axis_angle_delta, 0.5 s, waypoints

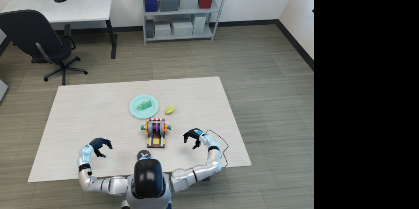R 246 -259 144, -54 55 -64, 77 63 -10, 52, tips -57 50 113, -55 112 120, -62 49 36. L 240 264 142, -35 -47 -81, 82 -57 -3, 48, tips 4 53 125, 5 112 132, 42 42 54. Camera -154 -32 1215, 56 -3 -83, -7 -100 -1

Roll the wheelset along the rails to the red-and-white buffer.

right position: -1.3 -0.1 0.6; rotation: 0.64 -0.06 0.77 7.8; gripper: 5.8; thumb: 0.0 0.1 0.0; index: 0.0 -0.1 0.0; middle: 0.0 0.0 0.0
left position: 0.0 0.0 0.0; gripper: 4.5; thumb: 0.0 -0.1 0.0; index: 0.0 0.0 0.0; middle: 0.0 0.0 0.0
